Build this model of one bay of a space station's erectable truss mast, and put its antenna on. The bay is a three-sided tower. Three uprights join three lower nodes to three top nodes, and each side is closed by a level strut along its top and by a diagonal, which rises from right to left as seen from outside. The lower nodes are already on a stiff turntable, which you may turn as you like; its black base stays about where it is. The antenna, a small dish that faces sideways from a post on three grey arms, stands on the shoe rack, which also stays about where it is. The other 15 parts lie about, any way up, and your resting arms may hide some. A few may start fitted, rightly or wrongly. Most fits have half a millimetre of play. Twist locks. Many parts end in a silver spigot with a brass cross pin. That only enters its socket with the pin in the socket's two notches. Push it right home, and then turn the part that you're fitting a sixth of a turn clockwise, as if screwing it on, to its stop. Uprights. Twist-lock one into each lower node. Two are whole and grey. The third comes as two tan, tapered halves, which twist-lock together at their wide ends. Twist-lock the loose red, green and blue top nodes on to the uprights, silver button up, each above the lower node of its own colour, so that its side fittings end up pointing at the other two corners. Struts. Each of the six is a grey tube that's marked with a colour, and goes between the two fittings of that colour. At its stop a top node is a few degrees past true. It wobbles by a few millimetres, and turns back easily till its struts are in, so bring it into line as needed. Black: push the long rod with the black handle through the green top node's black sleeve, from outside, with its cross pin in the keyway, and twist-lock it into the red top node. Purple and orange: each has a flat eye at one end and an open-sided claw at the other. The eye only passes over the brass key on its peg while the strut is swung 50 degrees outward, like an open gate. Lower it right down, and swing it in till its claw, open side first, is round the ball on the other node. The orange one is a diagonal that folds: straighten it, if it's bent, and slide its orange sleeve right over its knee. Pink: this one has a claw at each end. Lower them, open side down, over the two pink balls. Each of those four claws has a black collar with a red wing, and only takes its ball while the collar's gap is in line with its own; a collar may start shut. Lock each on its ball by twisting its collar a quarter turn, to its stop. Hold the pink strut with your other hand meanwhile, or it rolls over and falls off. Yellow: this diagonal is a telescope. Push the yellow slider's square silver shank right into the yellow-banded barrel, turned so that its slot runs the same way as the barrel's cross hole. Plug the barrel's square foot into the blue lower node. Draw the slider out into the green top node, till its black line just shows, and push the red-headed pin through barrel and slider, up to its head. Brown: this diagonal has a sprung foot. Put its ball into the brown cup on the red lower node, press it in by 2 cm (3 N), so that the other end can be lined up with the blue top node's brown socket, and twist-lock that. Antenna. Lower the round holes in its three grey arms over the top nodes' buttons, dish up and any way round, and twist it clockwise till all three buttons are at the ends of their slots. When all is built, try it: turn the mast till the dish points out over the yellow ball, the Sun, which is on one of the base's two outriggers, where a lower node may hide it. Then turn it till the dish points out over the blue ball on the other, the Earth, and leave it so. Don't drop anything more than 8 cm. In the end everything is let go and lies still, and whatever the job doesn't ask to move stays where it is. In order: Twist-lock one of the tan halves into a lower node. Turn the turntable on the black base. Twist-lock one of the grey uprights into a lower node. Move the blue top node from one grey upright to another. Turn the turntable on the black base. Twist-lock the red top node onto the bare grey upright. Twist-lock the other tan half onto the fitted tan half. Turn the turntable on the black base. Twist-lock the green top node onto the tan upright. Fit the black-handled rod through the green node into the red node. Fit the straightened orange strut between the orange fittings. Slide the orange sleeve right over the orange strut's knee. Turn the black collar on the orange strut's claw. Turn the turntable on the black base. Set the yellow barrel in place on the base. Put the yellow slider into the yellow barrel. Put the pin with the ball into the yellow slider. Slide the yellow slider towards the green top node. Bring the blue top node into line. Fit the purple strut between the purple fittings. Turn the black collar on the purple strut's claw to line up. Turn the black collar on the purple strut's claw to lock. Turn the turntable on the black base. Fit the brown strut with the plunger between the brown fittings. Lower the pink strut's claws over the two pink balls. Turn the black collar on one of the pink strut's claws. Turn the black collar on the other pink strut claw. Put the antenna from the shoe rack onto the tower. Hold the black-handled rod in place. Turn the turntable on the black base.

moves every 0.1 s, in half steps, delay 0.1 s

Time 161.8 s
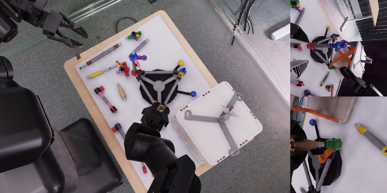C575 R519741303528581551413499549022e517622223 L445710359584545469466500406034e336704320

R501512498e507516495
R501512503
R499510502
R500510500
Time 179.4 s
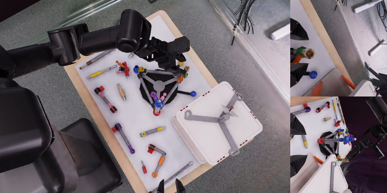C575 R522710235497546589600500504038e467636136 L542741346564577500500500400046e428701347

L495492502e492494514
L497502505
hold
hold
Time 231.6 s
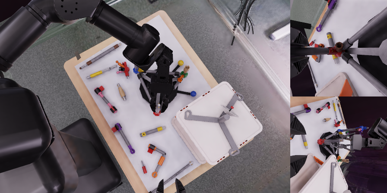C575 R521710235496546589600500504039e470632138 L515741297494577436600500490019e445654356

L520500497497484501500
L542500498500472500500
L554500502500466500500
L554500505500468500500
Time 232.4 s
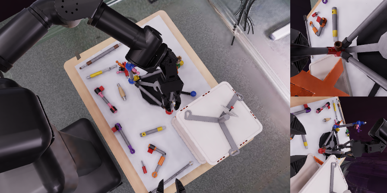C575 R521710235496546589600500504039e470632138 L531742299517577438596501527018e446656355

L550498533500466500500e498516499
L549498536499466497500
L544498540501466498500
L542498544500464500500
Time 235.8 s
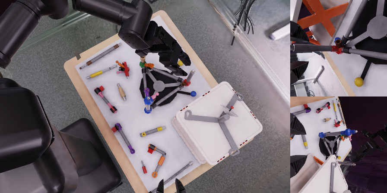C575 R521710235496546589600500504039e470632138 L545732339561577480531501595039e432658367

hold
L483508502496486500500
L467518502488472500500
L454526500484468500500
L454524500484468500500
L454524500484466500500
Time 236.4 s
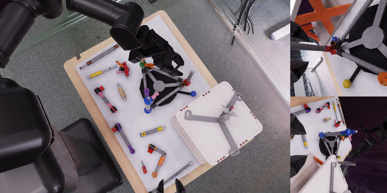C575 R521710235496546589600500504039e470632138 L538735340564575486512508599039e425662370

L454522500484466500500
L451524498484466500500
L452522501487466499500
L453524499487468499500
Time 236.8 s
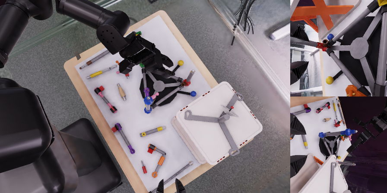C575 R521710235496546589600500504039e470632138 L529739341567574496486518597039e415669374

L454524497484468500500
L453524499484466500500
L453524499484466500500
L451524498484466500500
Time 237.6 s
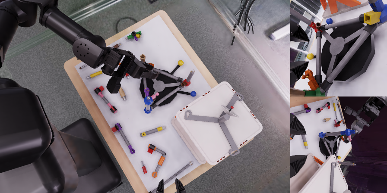C575 R521710235496546589600500504039e470632138 L511747343565574515442537573039e398682374

L453524499484466500500
L453524499487466499500
L453524499487466499500
L449526497486466501500
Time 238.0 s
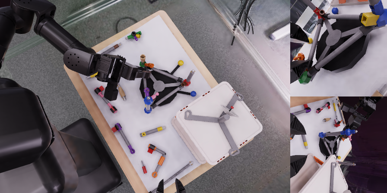C575 R521710235496546589600500504039e470632138 L502751343561576523426544551035e392688372

L451524498484466500500
L455524495484466500500
L454524497486466501500
L455522495484466500500
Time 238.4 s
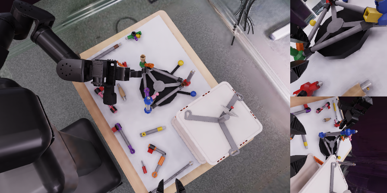C575 R521710235496546589600500504039e470632138 L492756344554578530416548526035e388694368

L454524497484466500500
L456522496487468499500
L463518496488474500500
L471516495490480501500
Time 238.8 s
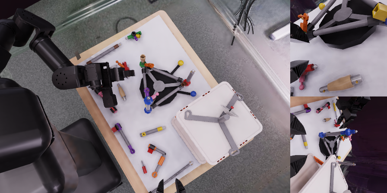C575 R521710235496546589600500504039e470632138 L483760344547581534413550501035e386699364

L485508498496488500500
L488506498496490500500
L484508500496488500500
L486508501496490500500
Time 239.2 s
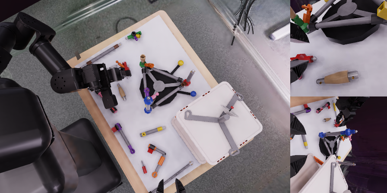C575 R521710235496546589600500504039e470632138 L480761344543583535414550490035e386702362

L487508499497492501500
L488506500497490501500e493512487
L488508498496490500500
L487508499496490500500
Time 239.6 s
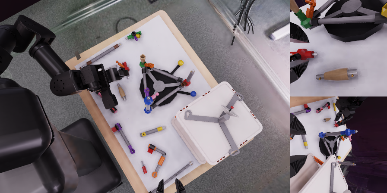C575 R521710235496546589600500504039e470632138 L477762344541584536415549483035e385704360

L493506501
hold
hold
hold
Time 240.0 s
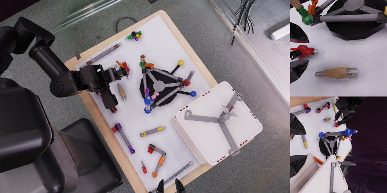C575 R521710235496546589600500504039e470632138 L476763344540584536415549479035e384705359

hold
L507520508
L516540516
L515542518
L514534517
L511528513
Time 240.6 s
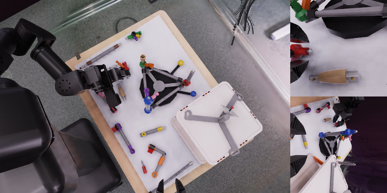C575 R521710235496546589600500504039e470632138 L479770347540584536415549479035e385706358

L509524512
L506514506502498501466
L501504503502498501466
L498502499500500500476
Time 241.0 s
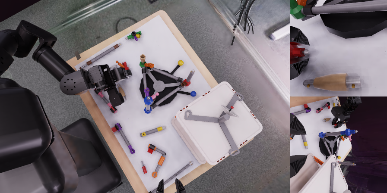C575 R521710235496546589600500504039e470632138 L481774348540584537416549479021e386707357

L498500499500500500484
L497500501500500500484
L498500499500500500484
L497480498
L496460495
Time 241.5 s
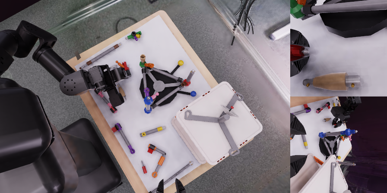C575 R521710235496546589600500504039e470632138 L480773348539584537416549479017e386707357

L497448496
L498448495
L499470497
L503490499
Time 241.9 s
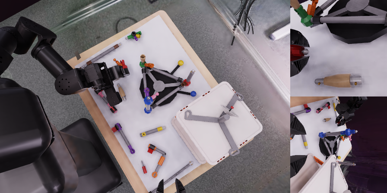C575 R521710235496546589600500504039e470632138 L479765347539584537416549478017e386704360

hold
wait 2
L483486506487504490490
L465474513476508482490
L455462516473508478490
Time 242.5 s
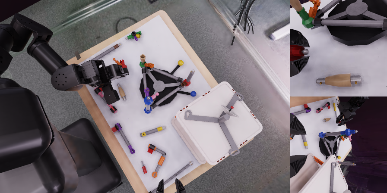C575 R521710235496546589600500504039e470632138 L477763348544584531417552477017e380700362

L460460510471508477490
L464456507471508477490
L469452510475508475490
L476450505476508473490
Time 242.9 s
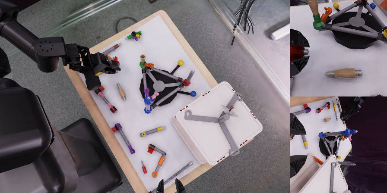C575 R521710235496546589600500504039e470632138 L470755349560580509426560470017e360679369

L476452505477506476490
L482452504477506476490
L485452503480506475490
L489454499480504475490
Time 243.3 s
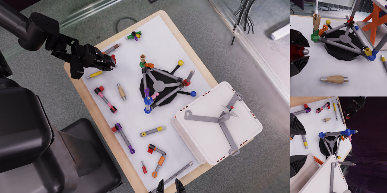C575 R521710235496546589600500504039e470632138 L467744348575566492437568462017e355653373

L493454496478502474490
L503450495477500471490
L507450495479500472490
L515448490479498472490
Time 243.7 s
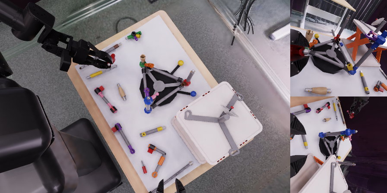C575 R521710235496546589600500504039e470632138 L467733346587546481451572451017e354645372

L522446489480496470490
L534446484478492469490
L541446484480490470490
L550446480479488472490
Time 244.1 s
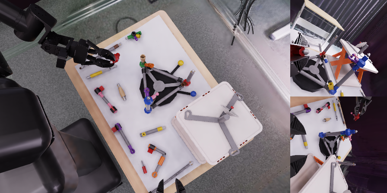C575 R521710235496546589600500504039e470632138 L472722343595523480469573439017e354651372

L558448482479486472490
L563452482480486475490
L563456485481484480490
L551466487485488485490
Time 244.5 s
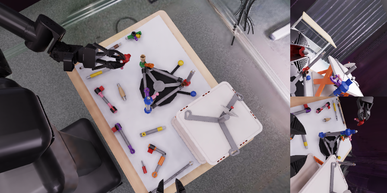C575 R521710235496546589600500504039e470632138 L484712340599504489489567426017e355665372

L553468486484488487490
L564472492484482489490
L560470487484484489490e525590472
L560474490482484492490e530590466
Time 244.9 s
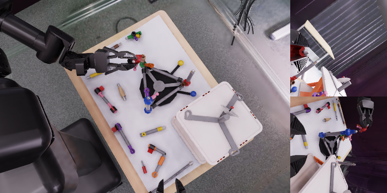C575 R521710235496546589600500504039e470632138 L496707338600495500503558419017e360681369

L566480493481482494490
L562478491482484495490
L563482494481484496490
L567488494479484500490
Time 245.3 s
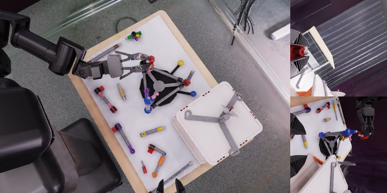C575 R521710235496546589600500504039e470632138 L508704337599493513515547413017e369698362

L560490495481486501490
L561490497481486501490
L567494499477484503490
L558490498480486503490e568546448
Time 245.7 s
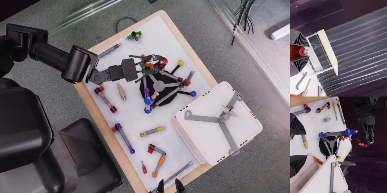C575 R521710235496546589600500504039e470632138 L521704336597498525524534409017e382710353

L559492501479488504490e570538445
L567500503476486507490
L554496505479488504490
L551496503481492505490
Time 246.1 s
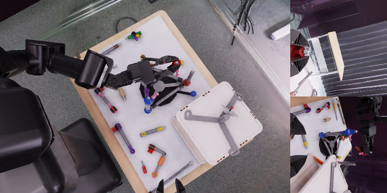C575 R521710235496546589600500504039e470632138 L534704335594507534531521407017e398717342

L552502506480492507490
L550498505480492507490
L528498507488494505490
L525496505490496501490
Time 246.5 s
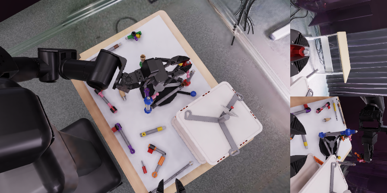C575 R521710235496546589600500504039e470632138 L543704336592517537535511407017e409718336

L526502503489496503490
L524502502489496503490e530486503
L519500504491496504490e525484512
L516500504494498503490
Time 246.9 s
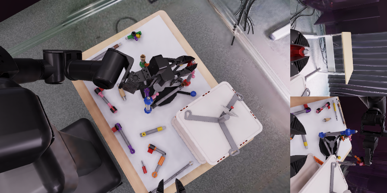C575 R521710235496546589600500504039e470632138 L547705336590522538538504408017e415717334

L516498500
L514500503495498502490
L512498502495498502490e517486514
L513498501495498502490e517482519
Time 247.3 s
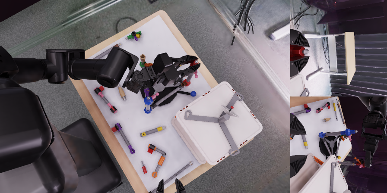C575 R521710235496546589600500504039e470632138 L550706336589525538539501408017e418715334

L510498503
L504500500
hold
hold
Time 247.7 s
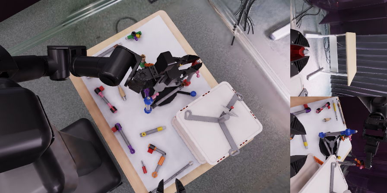C575 R521710235496546589600500504039e470632138 L551706337589526538539501408017e420714336

hold
L500504496
L501508494
L500508496498500499490
L499504497e499494513
Le500492516
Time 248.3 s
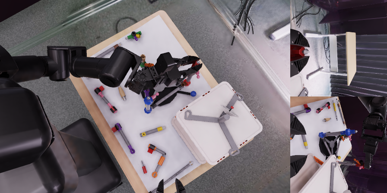C575 R521710235496546589600500504039e470632138 L551706336589526538539499408017e420714336

hold
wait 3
L499504502
L496506503502502501490
L497508501
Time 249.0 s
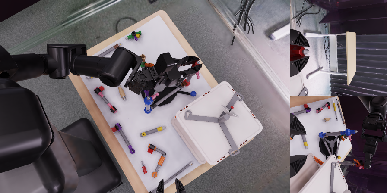C575 R521710235496546589600500504039e470632138 L551707336589526538539500408017e419713338

L498508499
L499506497e499490518
L498508499e500488521
L499506502
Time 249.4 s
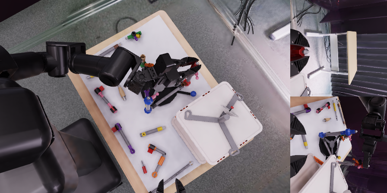C575 R521710235496546589600500504039e470632138 L551708336589526537539500408017e419712340

L501506498
L502510501
L502512501
L500510500
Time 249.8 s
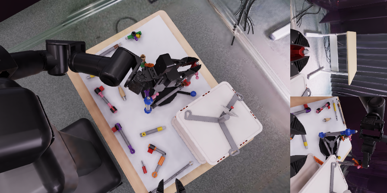C575 R521710235496546589600500504039e470632138 L551709336589526537539500408017e418712341

L500512500e499492513
L500514500e499492513
L500512500
L501510498
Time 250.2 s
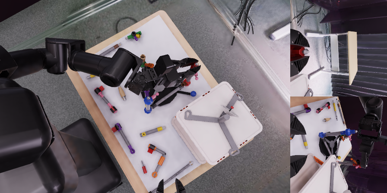C575 R521710235496546589600500504039e470632138 L551712336589526537539500408017e418711342

L500512500
L498512499
L498508499
L500504500
